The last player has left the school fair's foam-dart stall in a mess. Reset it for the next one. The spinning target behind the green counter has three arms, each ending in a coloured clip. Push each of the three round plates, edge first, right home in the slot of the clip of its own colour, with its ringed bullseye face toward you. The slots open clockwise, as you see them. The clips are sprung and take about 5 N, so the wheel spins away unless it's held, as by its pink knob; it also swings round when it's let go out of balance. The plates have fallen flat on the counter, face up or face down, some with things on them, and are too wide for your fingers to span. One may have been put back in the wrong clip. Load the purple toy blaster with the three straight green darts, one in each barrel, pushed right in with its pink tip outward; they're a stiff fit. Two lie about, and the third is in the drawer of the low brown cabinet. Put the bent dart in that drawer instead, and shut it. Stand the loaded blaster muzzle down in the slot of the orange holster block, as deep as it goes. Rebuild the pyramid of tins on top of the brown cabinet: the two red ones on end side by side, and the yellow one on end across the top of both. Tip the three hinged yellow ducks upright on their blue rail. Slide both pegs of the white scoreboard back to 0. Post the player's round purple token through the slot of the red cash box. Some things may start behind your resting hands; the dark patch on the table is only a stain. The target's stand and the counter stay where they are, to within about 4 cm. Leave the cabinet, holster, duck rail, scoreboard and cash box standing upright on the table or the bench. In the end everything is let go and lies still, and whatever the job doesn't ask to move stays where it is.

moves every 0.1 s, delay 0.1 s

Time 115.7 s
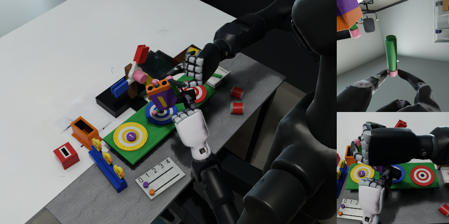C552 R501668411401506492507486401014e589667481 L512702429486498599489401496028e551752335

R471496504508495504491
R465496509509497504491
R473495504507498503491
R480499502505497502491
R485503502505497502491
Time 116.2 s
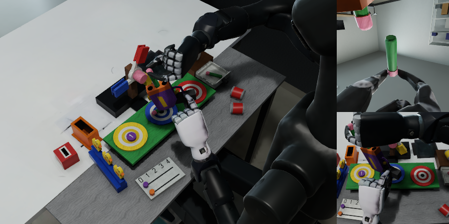C552 R488666416401503488512498401014e581663476 L512702429486498599489401496028e551752335

R486507504505498502491
R489506502503498502491
R492503500
R496505499
R500506499
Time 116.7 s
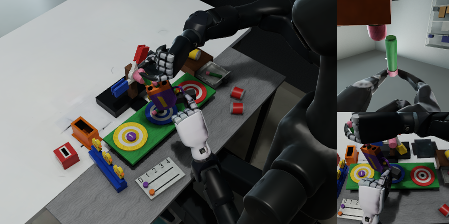C552 R484669418401502486514503401014e578663474 L512702429486498599489401496028e551752335

R501508501
R501509502
R501509502
R501506502
R501503501
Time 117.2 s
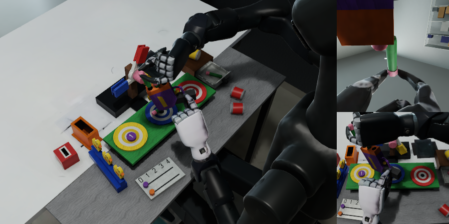C552 R484671418401502485515503401014e578665474 L512702429486498599489401496028e551752335

R501502499
hold
hold
hold
hold
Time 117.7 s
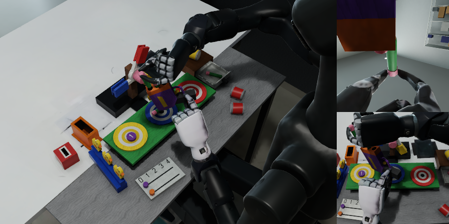C552 R484672418401501485515503401014e578665474 L512702429486498599489401496028e551752335

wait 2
R500503501502500500491
R500505502
R500505502502499500491
R499505503
R498504503
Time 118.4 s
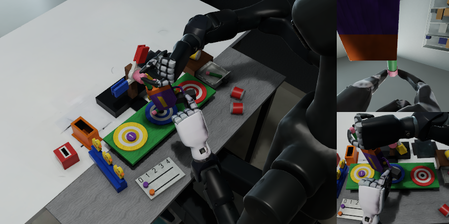C552 R484673418401502484516506402014e578665474 L512702429486498599489401496028e551752335

R499502502
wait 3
R499502502
R499503503
R500505504
R500505504
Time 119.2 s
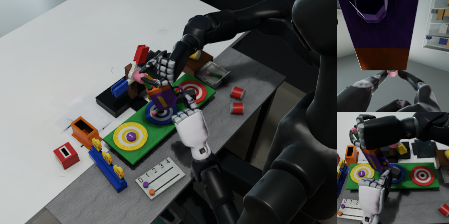C552 R484675420401501484516506401014e578666474 L512702429486498599489401496028e551752335

R500505504500501499491
R500505504
R501506503502508500491
R501507502505516501491
R505506500501503500491
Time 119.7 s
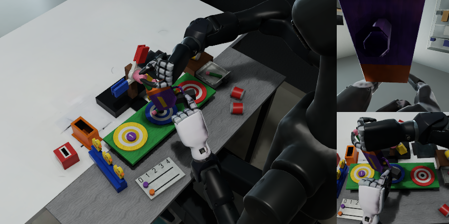C552 R483678421400502492508508401014e579667475 L511702429486499599488401497028e551752335

R507506500496487498491
R503508504499497499491
R499509502503513501491
R503507499501502500491 L498499499
R506503500496487498491 L501498500
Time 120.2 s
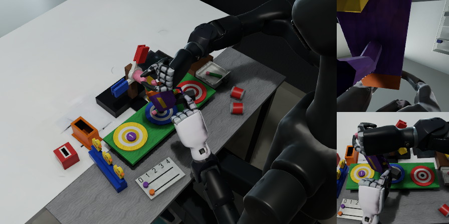C552 R484680421400501495505510401014e580668476 L512703429486499599488401497028e552752335

R502503503496490497491
R498503501498498498491 L498500500
R498502499 L498500499
hold
hold
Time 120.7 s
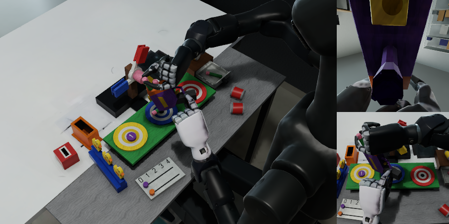C552 R485680422401501485515507401014e580669475 L512703429487499599488401497028e552752335

hold
hold
R502504500502507501491
R503507499505515502491
R507509499502503500491
R509511499497487498491 L502499500
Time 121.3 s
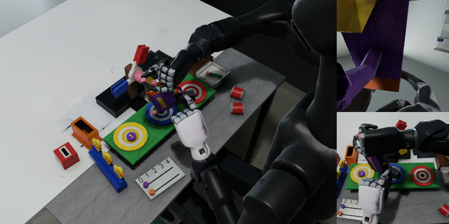C552 R484681422400500496504508400014e581669476 L511703429486499599488401497028e552752335

R505513502495485497491
R501513501496489497491 L498500499
R500509499497490497491 L498500499
R501509498497490497491 L498499499
R501510498500498498491 L498499499
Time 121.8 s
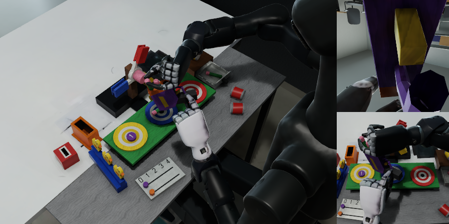C552 R487683423403500475525502403014e579672474 L513703430487499599489401498028e552752335

R501510498503505499491 L498499499
R504510498505508500491
R505506500505509501491 L502500501
R505506501503505500491 L503500501
R505506501 L503500501
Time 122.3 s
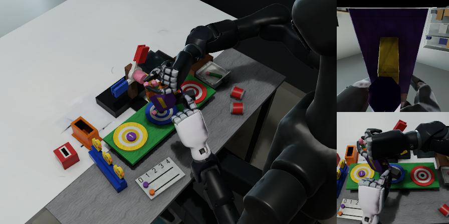C552 R486685422401501484516505401014e580673475 L512702429486499599488401497028e552752335

R504508501
R504508500
R503506500
R503505500
R502505500
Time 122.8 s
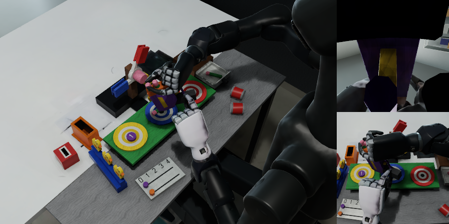C552 R487686422401501485515505401014e581674476 L512702429486499599489401497028e552752335

R502505499
R502505499
R502505499
R502504500
R502504499
R501504499
R501503499
R501503499
R501502499
R501502499
R501502499
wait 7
R500502499500500500524
R500502499500500500524
R501501500500500500514
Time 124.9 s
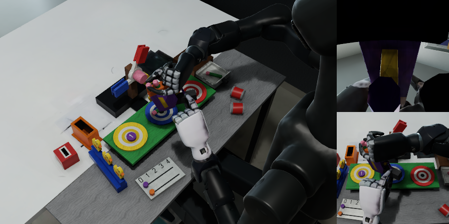C552 R488688422401502485515506401020e582674476 L512702429486499599488401497028e552752334

R497491502499501502505 L502501501
R497491502 L502501501
R498492501 L502502501
R498494502 L502501501
R498496502
R499497501 L500502501
R500492501
R502487501
R506480502
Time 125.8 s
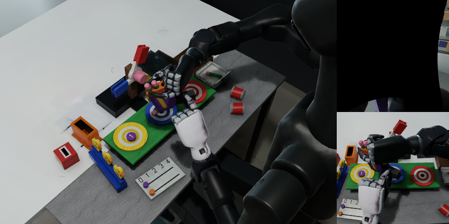C552 R488689422401503484516506401026e582674476 L511702429486499599489401497028e552752335

R509477503
R509467514500502499500
R509459524499503497500
R512471534499506495500
R515487539499507494500
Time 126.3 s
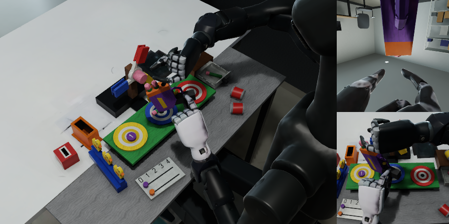C552 R492675426401506486514502401026e587666479 L511703429486499599489401497028e552752335

R516498539498508493500
R517509538498508492500
R519517535498508492500
R519523535497509491500
R519525534496509491500
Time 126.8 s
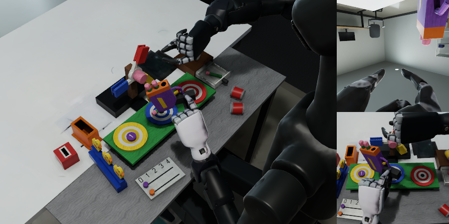C552 R500675440401517496504498400026e598661484 L512702429486499599489401497028e552752335

R519526534496509491500
R519527533496509490500e524497506
R518528532496509490500e523496505
R517523531497509492500
R516519529497509493500
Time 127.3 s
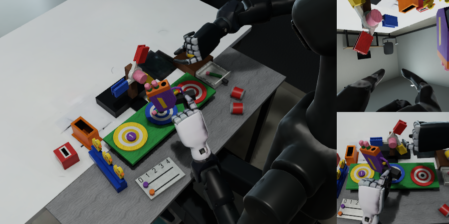C552 R508689454406533507490492401026e608662487 L512702429486499599489401497028e552752335

R518526528497509491500
R519531528496509490500
R519530528496509490500e515498502
R518530528496509490500e513496501
R516526527497509491500
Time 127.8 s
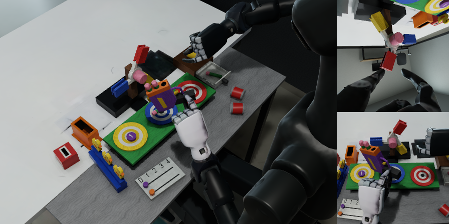C552 R517701465414548516476489404026e615663488 L512702429486499599489401497028e552752335

R514520526497509493500
R516527526497508492500
R518533526496508491500
R518533525496509491500e505501500
R518533523496508491500e503500500
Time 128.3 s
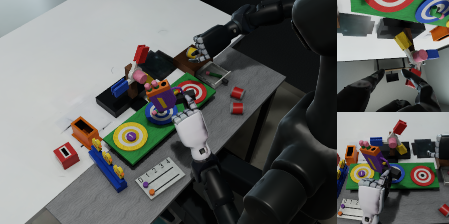C552 R523712476424560524461488409026e619664489 L512702429486499599489401497028e552752335

R515526523497507493500
R511521523497507494500
R515529522497507492500
R517534520496507492500
R517534520496507492500
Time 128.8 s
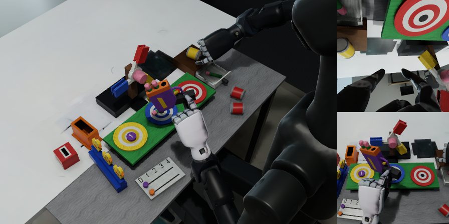C552 R530725487435570530449490414027e620665489 L512702429486499599489401497028e552752335

R517535519496507491500e493506499
R516535518496507491500e491505499
R510526517497505494500
R502512510498503498500
R506517508498503496500
